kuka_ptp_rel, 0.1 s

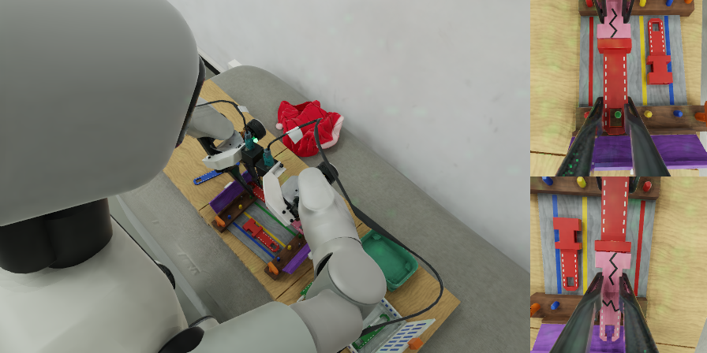R joints -66 -18 84 25 55 37 46, 298 -7 104, 0 40 -92, 100 4 1, 14. L joints -80 29 -124 25 -61 -32 -9, 296 67 100, 1 -66 -75, -100 -1 0, 17. Camera 22 -224 755, 40 38 -84, 69 -73 0

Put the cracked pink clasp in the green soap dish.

R: PTP_REL {A1 -0.15, A2 -0.13, A3 0.01, A4 -0.07, A5 0.22, A6 0.12, A7 0.03}
R: GRIP(0.0)
L: PTP_REL {A1 -0.15, A2 0.36, A3 -0.58, A4 0.26, A5 0.29, A6 -0.39, A7 -0.84}
L: GRIP(0.0)
